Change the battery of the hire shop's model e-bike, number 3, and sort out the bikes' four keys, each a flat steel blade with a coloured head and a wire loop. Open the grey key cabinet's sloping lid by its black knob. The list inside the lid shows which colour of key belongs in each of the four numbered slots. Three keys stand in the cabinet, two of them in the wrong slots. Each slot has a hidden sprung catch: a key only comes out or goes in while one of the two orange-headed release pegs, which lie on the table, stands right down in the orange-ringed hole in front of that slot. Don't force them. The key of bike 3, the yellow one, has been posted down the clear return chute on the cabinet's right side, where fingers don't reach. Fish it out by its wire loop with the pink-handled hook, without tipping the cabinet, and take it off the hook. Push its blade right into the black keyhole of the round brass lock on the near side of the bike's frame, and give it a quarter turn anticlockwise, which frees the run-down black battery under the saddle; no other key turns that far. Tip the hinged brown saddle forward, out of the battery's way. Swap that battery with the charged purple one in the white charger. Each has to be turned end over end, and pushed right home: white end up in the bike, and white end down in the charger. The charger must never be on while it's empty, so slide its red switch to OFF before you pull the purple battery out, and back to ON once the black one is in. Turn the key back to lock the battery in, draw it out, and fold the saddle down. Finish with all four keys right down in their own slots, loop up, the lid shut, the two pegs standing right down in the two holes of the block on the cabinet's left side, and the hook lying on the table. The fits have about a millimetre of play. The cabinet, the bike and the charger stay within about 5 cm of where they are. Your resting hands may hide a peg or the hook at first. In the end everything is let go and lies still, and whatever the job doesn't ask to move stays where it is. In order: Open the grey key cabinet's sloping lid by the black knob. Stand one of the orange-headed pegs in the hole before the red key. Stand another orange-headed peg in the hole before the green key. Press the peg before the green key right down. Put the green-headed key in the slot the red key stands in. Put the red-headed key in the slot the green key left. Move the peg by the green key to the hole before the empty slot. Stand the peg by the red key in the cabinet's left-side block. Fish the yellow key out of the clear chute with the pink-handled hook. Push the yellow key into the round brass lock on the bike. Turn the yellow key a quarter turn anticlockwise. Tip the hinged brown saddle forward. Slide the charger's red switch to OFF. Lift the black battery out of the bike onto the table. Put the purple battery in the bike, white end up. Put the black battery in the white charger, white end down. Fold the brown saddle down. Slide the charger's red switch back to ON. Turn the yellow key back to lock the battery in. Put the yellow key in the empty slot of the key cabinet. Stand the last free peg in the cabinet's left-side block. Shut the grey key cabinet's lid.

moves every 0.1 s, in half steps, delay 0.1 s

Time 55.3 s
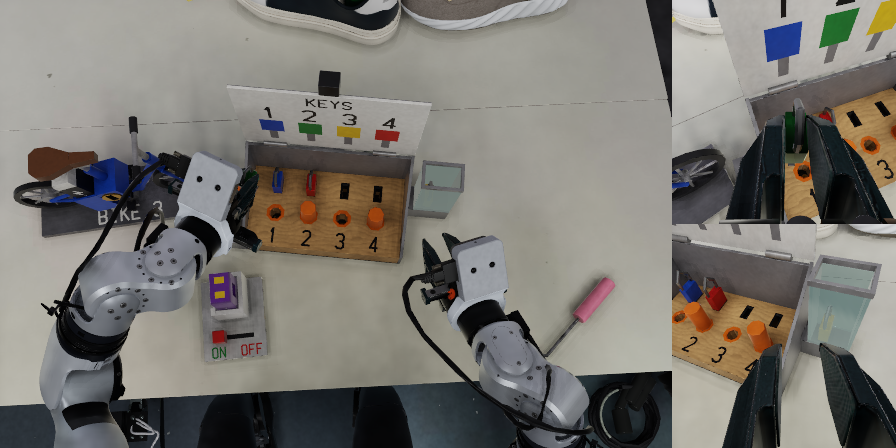C574 R530676295470545584595507531022e558678230 L477668311537550578590501456012e433662253

R420514540490514503500 L421534472490510503490
R445520523488508501500 L449522479492508502490
R449524521488510499500 L451522477492508500490
R442522529490514497500 L441524473490508499490
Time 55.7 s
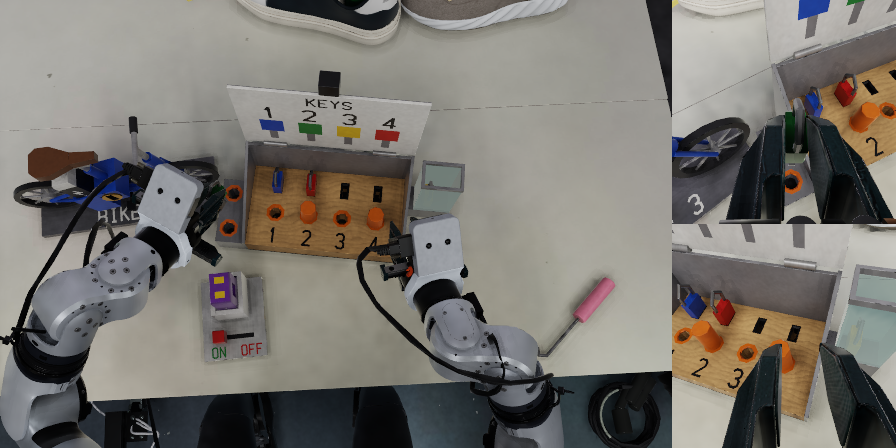C574 R521678301476548584597508523022e554677239 L467671308541553574587501451012e425661246

R424520538490518497500 L417530470490506503490
R451520524490512494500 L451518479494506500490
R451524522492514492500 L474508491
R445524525494518492500 L494504496
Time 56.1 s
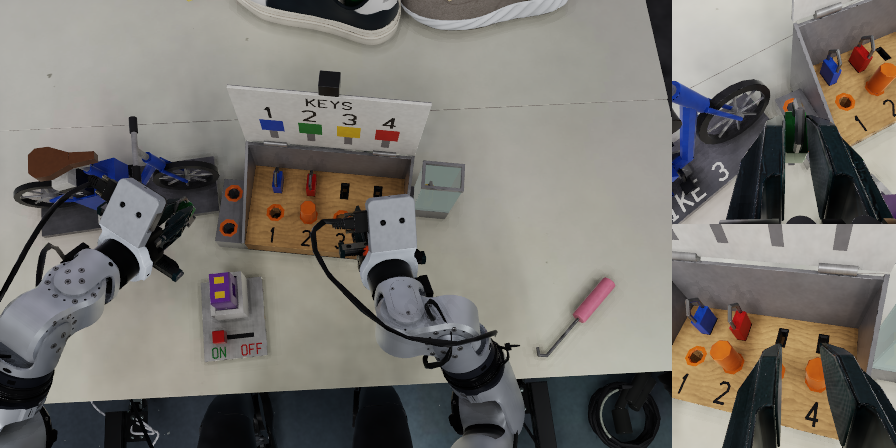C574 R511680306484552584599508514022e545678248 L458674304543556571585502447012e419659238

R432520531494520492500 L488510495494496500490
R455516522496518492500 L488510495494496500490
R463518518496516492500 L488510495494496500490
R465518516498514492500e463494514 L492510496494498500490
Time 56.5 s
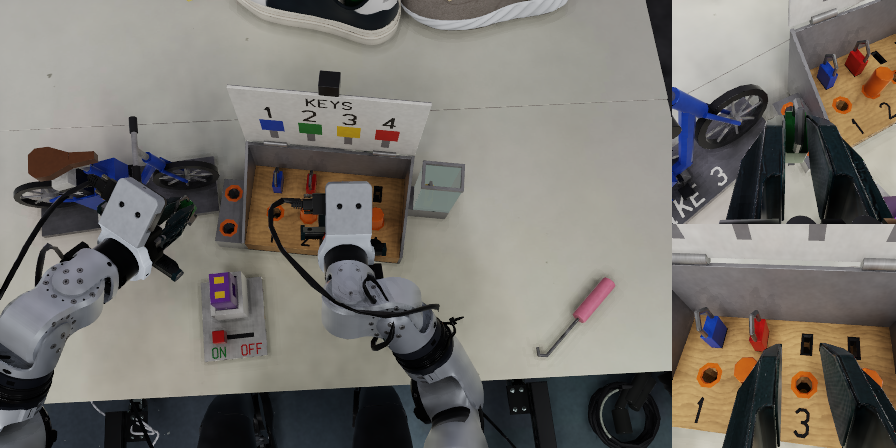C574 R502684310495556583600505503022e534678252 L458674304544555571585501447012e419659238

R463514516500510492500 L494508496
R469510512500508492500 L496504498
R472508509502506494500
R474502509502506496500
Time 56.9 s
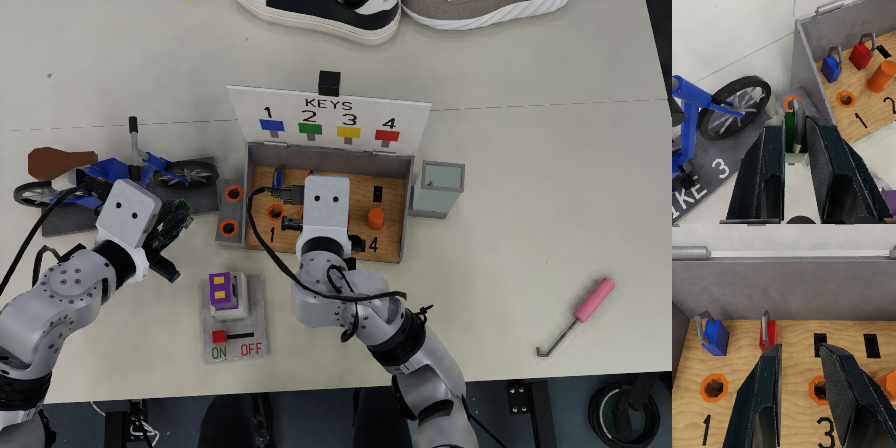C574 R498687312503558582600502495022e529677254 L456675304542557571585501448012e419659238

R476500507502504496500
R474500507502502496500
R476500507502502496500e466500498
R478498507504502496500e466500496
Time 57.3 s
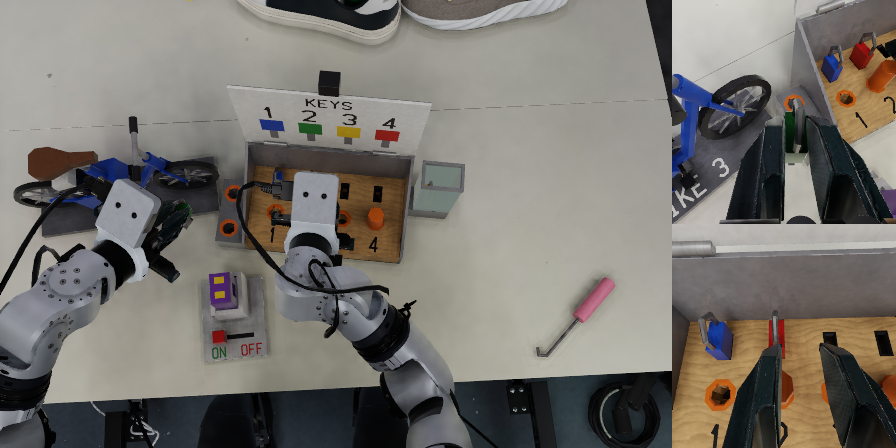C574 R495689313508558581600500491022e526677254 L456675304543557570585500448012e419659238

R482492505
R494492504504500496500
R488492501
R486490501
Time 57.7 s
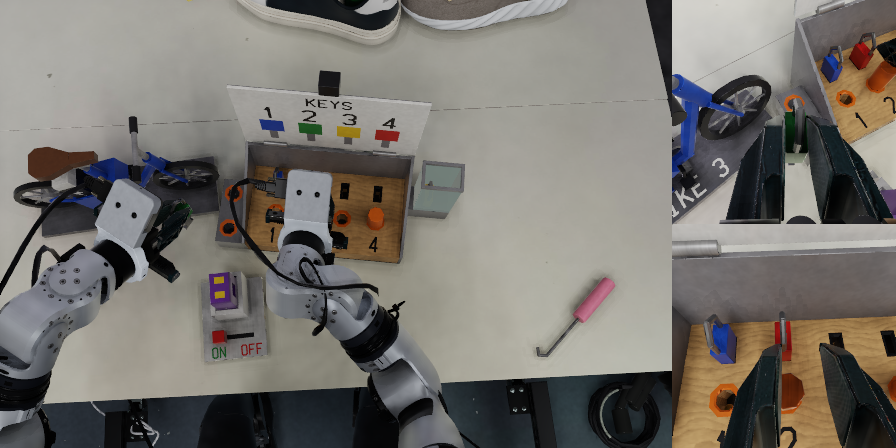C574 R494690314510558581599499489022e523678254 L456675304543557570585500448012e419659238

R486490499
R488492499
R492494500
R494496500
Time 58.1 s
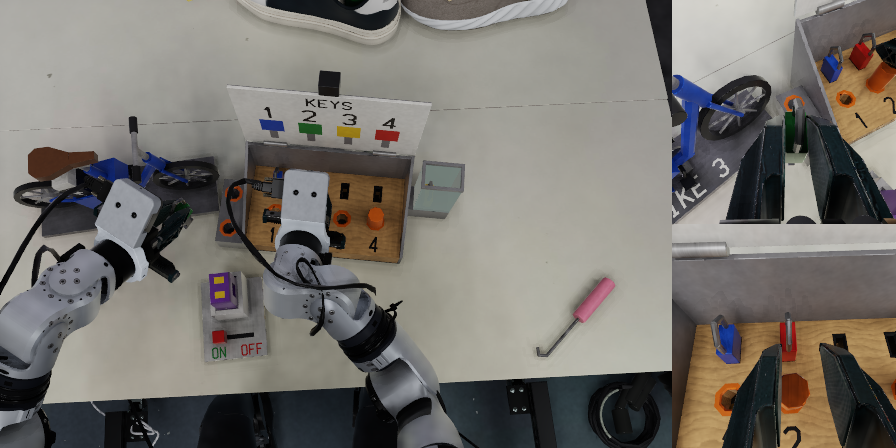C574 R493689314509557581599499490022e522677254 L456675304543557570585500448012e419659238

R496496500
hold
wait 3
R497508516
R494516532502498502500
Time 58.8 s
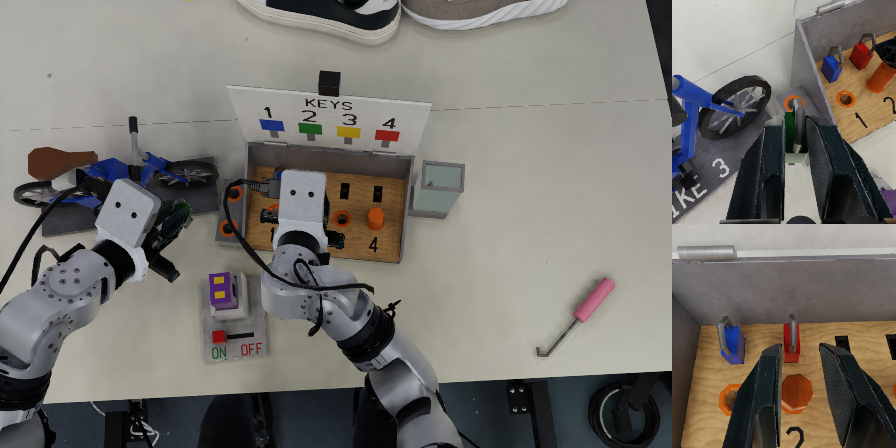C574 R493688314508557582600499490022e522677254 L456675304543557570585500448012e419659238

R500528542
R508532542
R511522529
R509512514
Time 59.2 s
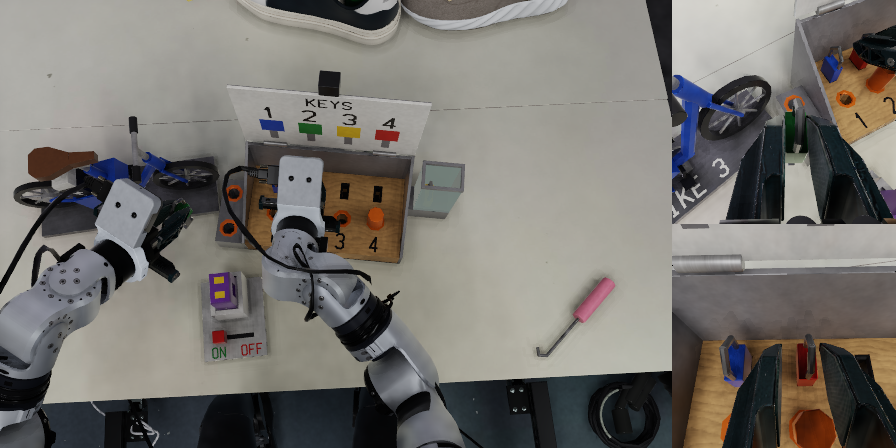C574 R491692320506557582600500492022e522675256 L456675304543557570585500448012e419659238

R506504504500502500478
R506500504500502500478
R506500502500502500491
hold
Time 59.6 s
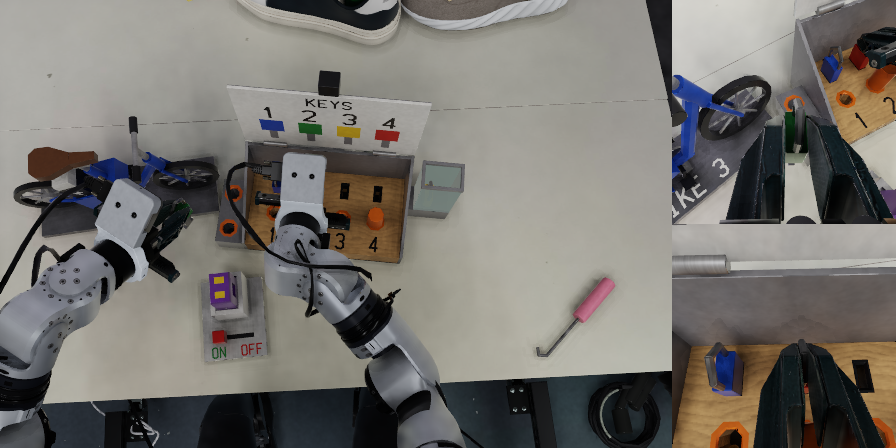C574 R492693321508557582600499491004e522675256 L456675304543557570585500448012e419659238

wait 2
R500492502
R502482502
R502474502
R502468500
R502458500
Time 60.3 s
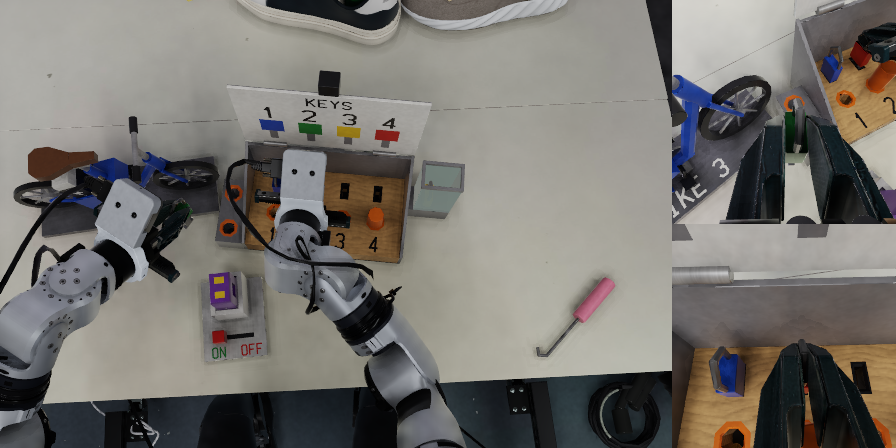C574 R492691321507557581600500491004e521674257 L456675304543557570585500448012e419659238

R500450500
R502446500
R502446500e482484509
R502468498e484492503
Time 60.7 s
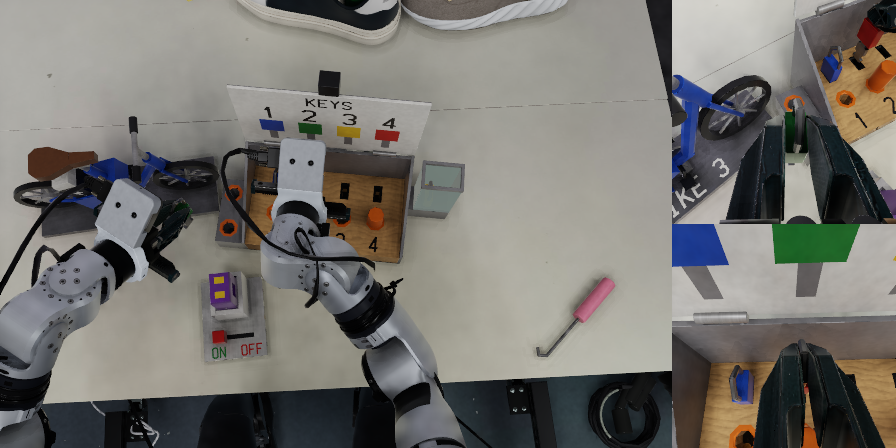C574 R492683322507556582600501491004e521671259 L456675304543557570585500448012e419659238

R504486498
R537488490502500496497
R559484479
R551486477
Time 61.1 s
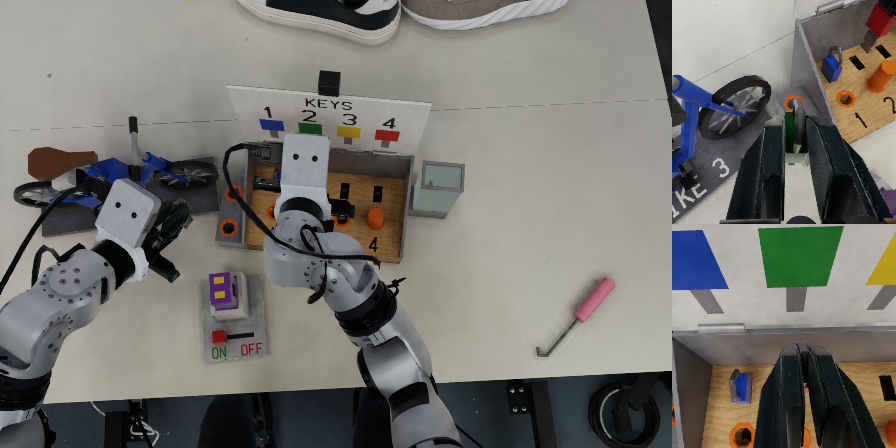C574 R495680321507557582600500491004e520671259 L456675304543557570585500448012e419659238

R549490484
R551498491502496500497
R558502493e525516487
R532500494e506512490
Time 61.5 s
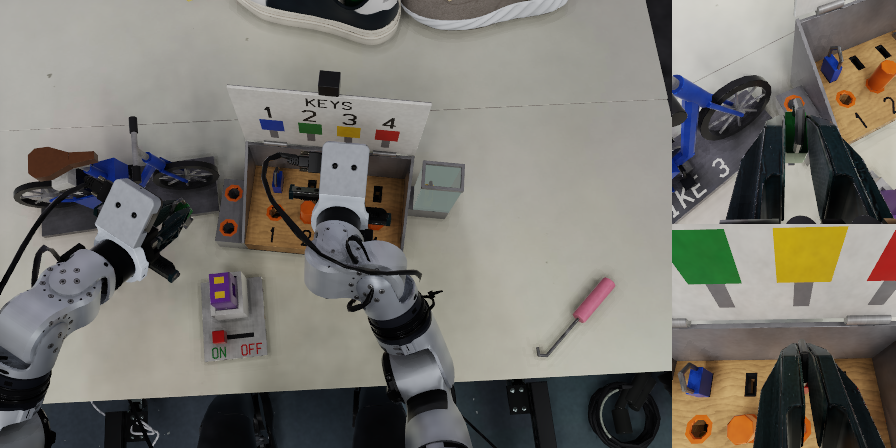C574 R505679319506556583600500492004e527674257 L456675304543557570585500448012e419659238

R528502499
R532508504
R530512504498502496497
R528510503
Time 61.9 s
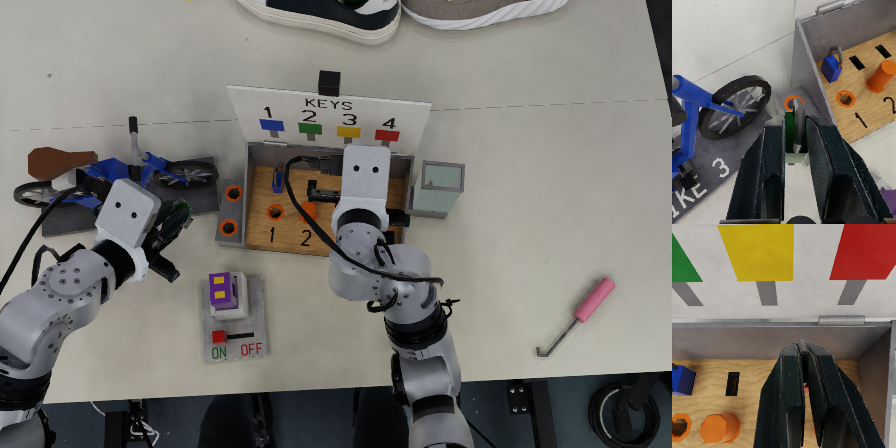C574 R509679319504556583600502494004e529675256 L456675304543557570585500448012e419659238

R524510503
R524512503498504498497
R524512503
R524512503
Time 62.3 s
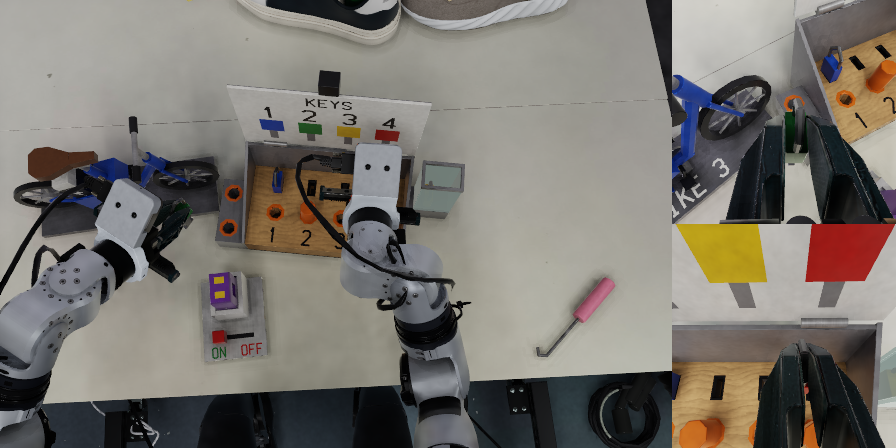C574 R512680319504556583600502494004e531675256 L456675304543557570585500448012e419659238

R522510501
R516506501
R510504499
R510504499
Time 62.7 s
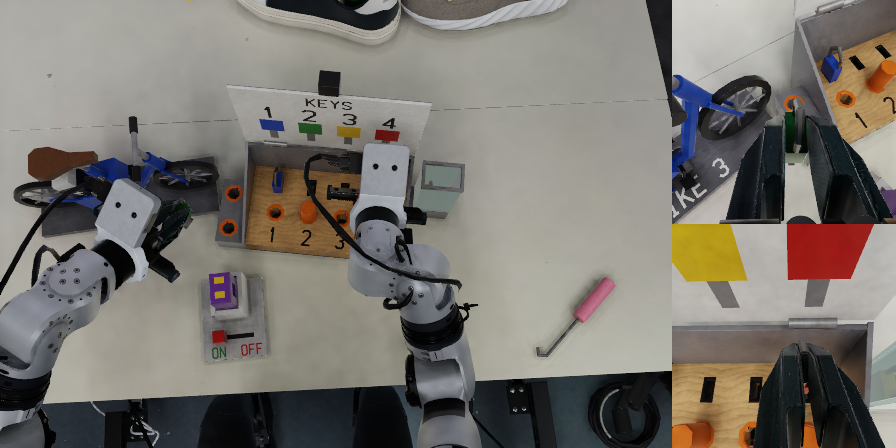C574 R514681320504556583600502494004e533676255 L456675304543557570585500448012e419659238

R508504498
R508504498
R506502498
R506502500
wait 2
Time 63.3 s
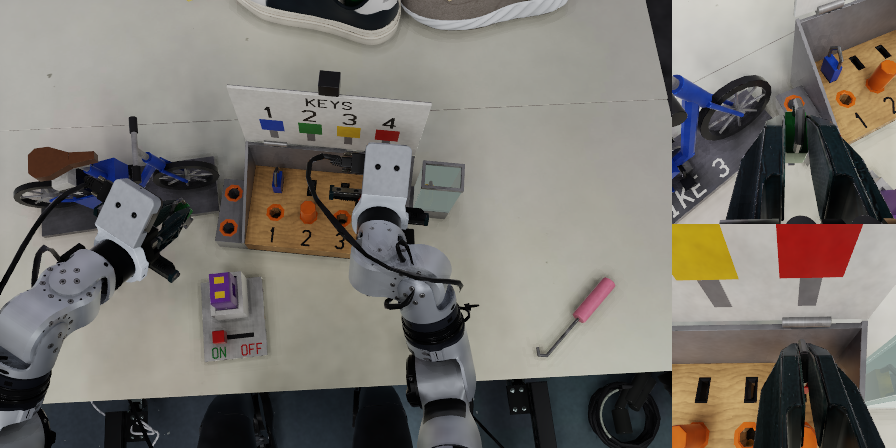C574 R515682320506556582600501492004e533676255 L456675304543557570585500448012e419659238

hold
hold
R500506498
R502512496
R502514496502502498497
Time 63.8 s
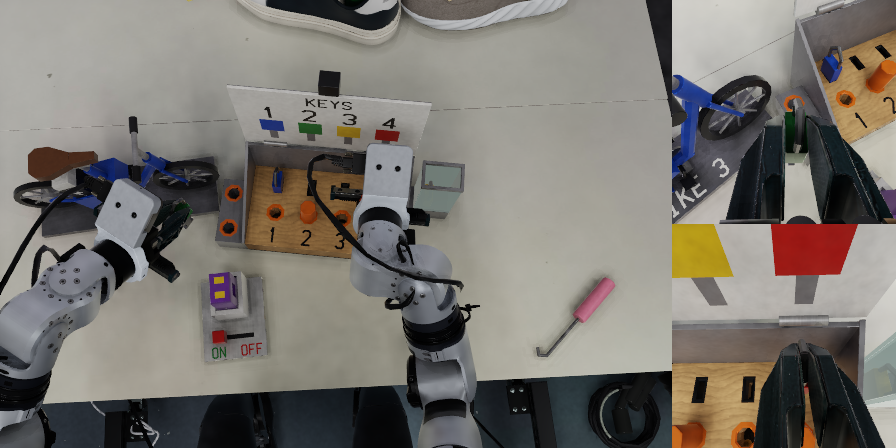C574 R515683320506557582600501492004e533676255 L456675304543557570585500448012e419659238

R500510496
R498510498
R496512500
R496506500
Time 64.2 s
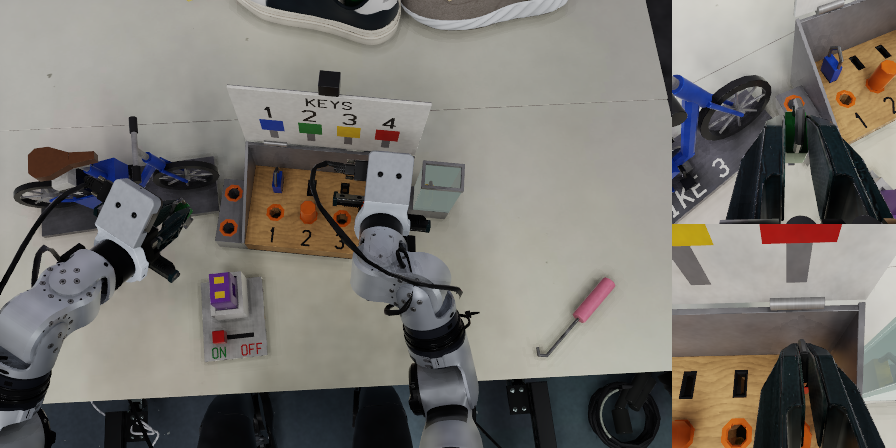C574 R516686319507557582600500491004e534678253 L456675304543557570585500448012e419659238

R496508500
R498512500
R498514500
R498510498
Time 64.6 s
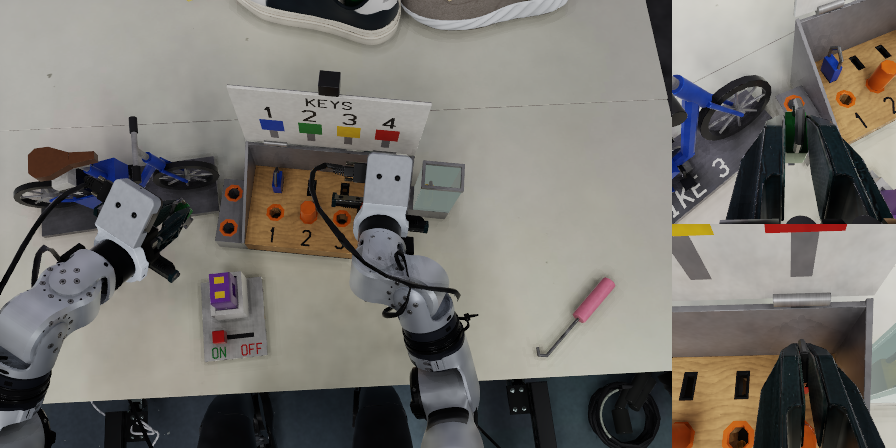C574 R516687319507556583600501491004e534678252 L456675304543557570585500448012e419659238

R498506498
R500504498
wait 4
R498524500
R498546502
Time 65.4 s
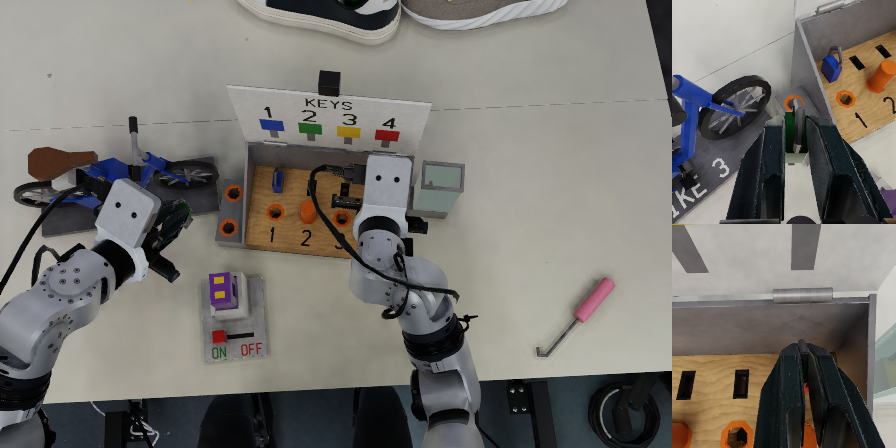C574 R516688319507556583600501491004e535679251 L456675304543557570585500448012e419659238

R498538502
R500516502
R500502502500500500518
R500502502500500500518
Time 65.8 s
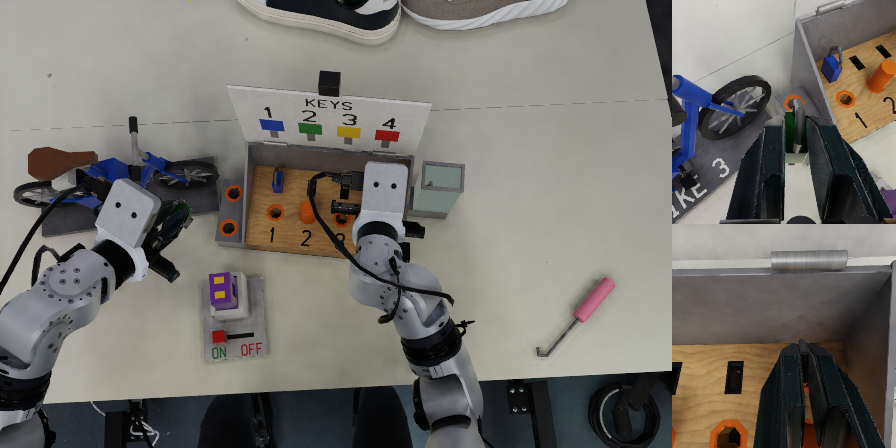C574 R515693319507556583600500491006e535680249 L456675304543557570585500448012e419659238

R500500502500500500513
hold
R500496502
hold
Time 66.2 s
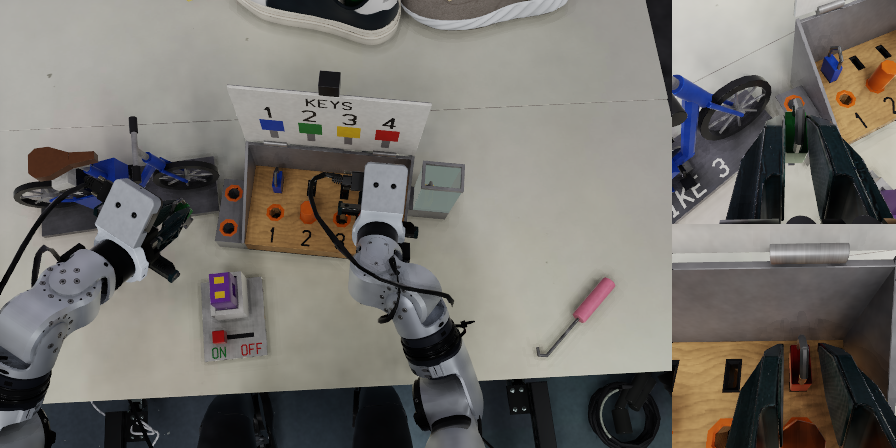C574 R515694319507556582600499492020e535681249 L456675304543557570585500448012e419659238

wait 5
R503482474
R507466450502502502500
R501454432
R499466450
R524480459504502506500
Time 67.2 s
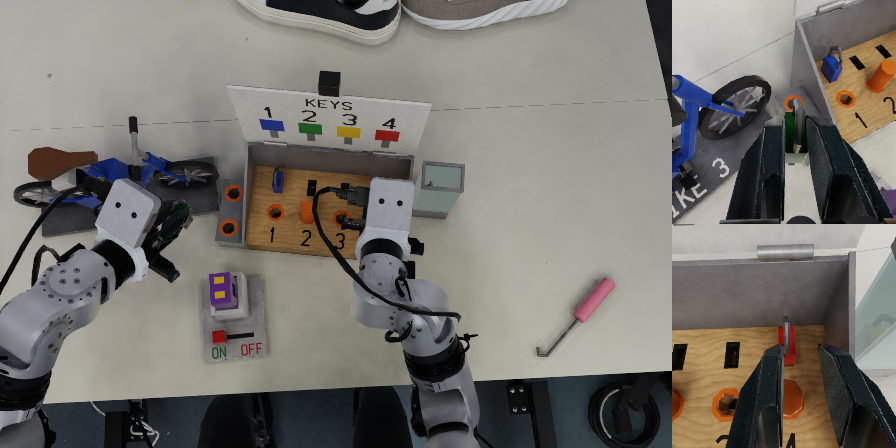C574 R517688312509555583599500490020e535683246 L456675304543557570585500448012e419659238

R550494460504508508500
R562496453503510510500
R542490468504506506500
R547500476500506506500
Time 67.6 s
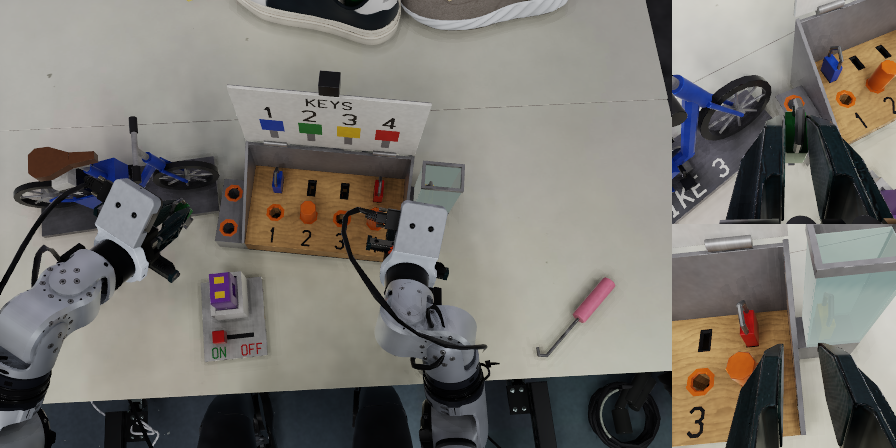C574 R525686305511554583599504484020e538685241 L456675304543557570585500448012e419659238

R557512479496510506500
R575520476494514506500
R551514483496508506500
R553516485494510504520 L522494509502494498490
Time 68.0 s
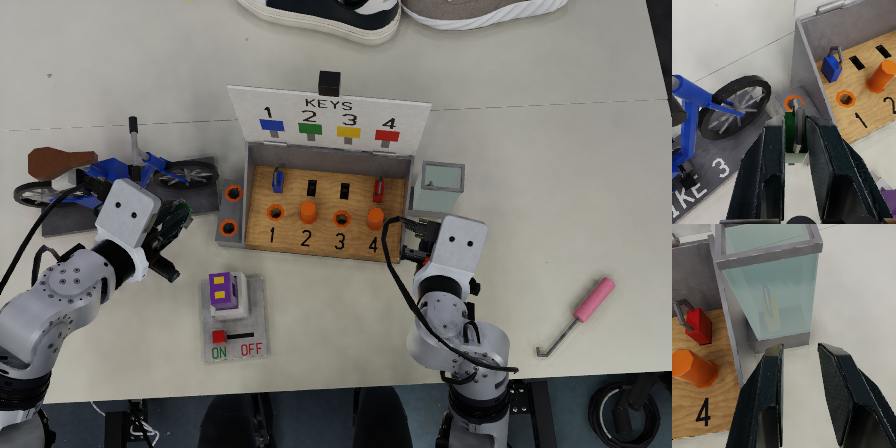C574 R536688302516556581597507477020e543685237 L456675304543557570585500448012e419659239

R561520483490512503520 L545488520502488494490
R577528480486516505511e546486470 L565488525502488492490
R555522485490512505500e535488476 L539494518500490496490
R553522483490512507500 L537496516500488500490
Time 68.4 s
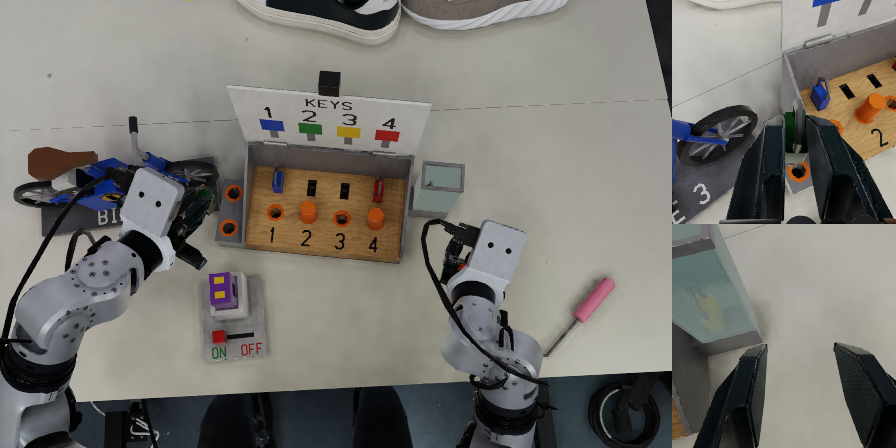C574 R548690299521560577595506469039e549684233 L464672308541553575588499453012e425662245

R559522481488516507500 L547494518500486498490
R579526474484520505500 L565488521502486496490
R557520481488514505500 L543496516500488498490
R559518477486514505500 L545500514500488498490
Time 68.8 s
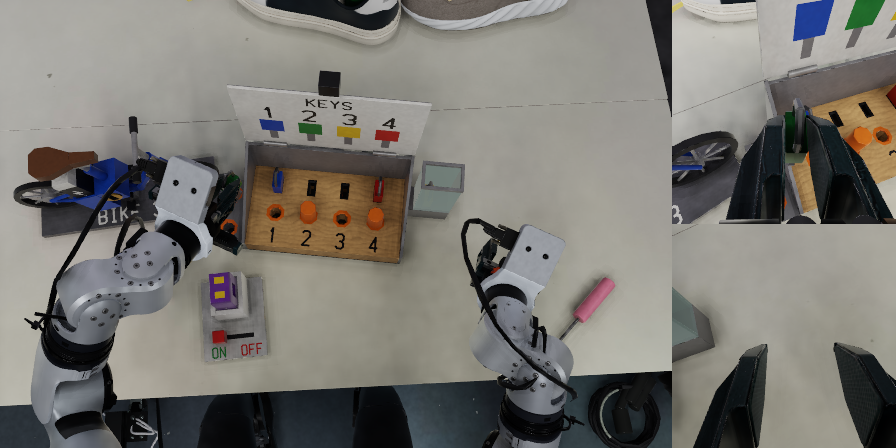C574 R558693296527565571591507459039e554682230 L473670312535551579592498460012e433665251

R565520473484516507500 L549498521500484498490
R580522466480520507500 L567496521502482496490
R559520473486516507500 L545498516500484500490
R556518469484516507500 L539518516500482502490
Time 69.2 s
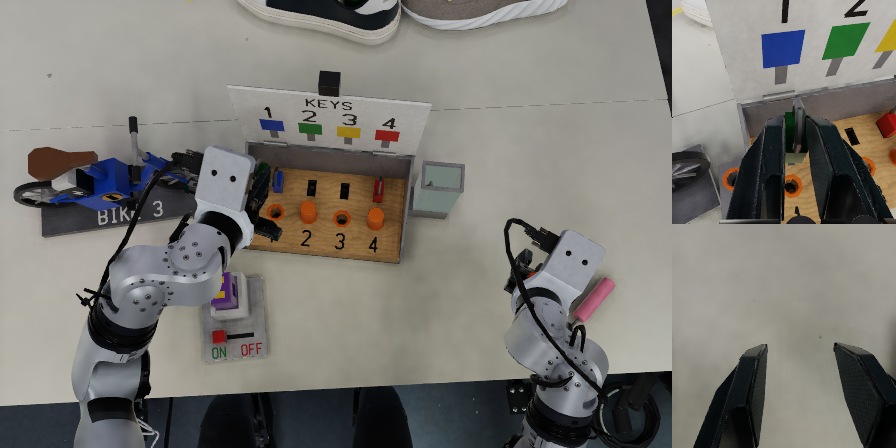C574 R570695293532571563586506450039e558679229 L482669315529550582595496469012e442666256

R560516461482518509500 L537532520500480504490
R564514457480518509500 L547536520500480502490
R546514466484514509500 L529528516500482504490
R534516470486512507500e519480485 L521526511500486504490
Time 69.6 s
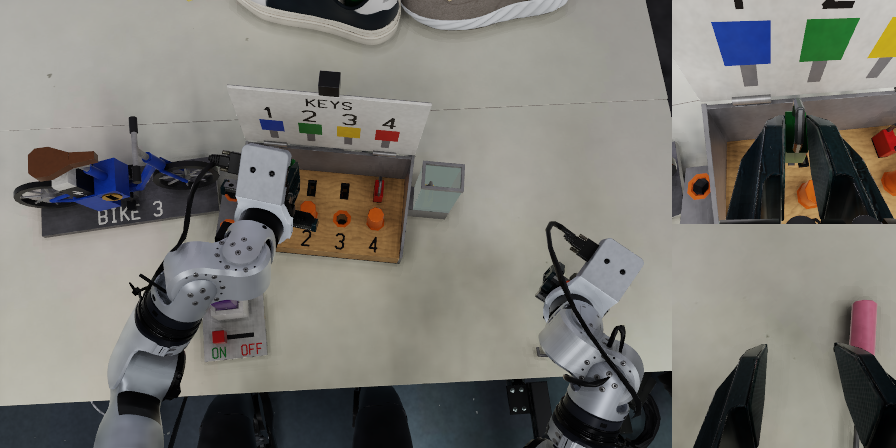C574 R579697288534578552581504441039e561675228 L488674318519551584598496480012e450668257

R527516471488510507500e517482483 L520526509502490504490
R523516473490510505500 L522526507502494502490
R515514477490506507500 L518524505500496502490
R515512479492506506500 L518520503500496502490
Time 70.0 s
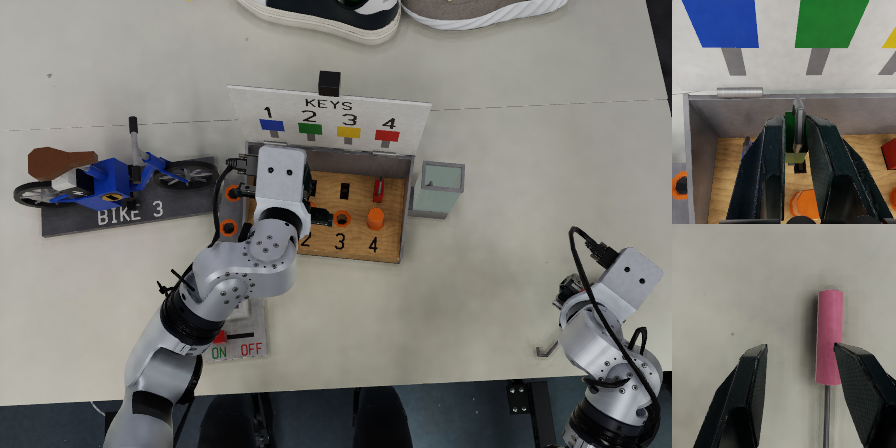C574 R584699284534582545577503436039e564672227 L490679320512552584599497488012e454669257

R515508481492506504500 L518516501
R513510481492506504500 L516514501502498500490
R515508481492506504500 L516512501502498500490
R515508481494504504500 L516512501
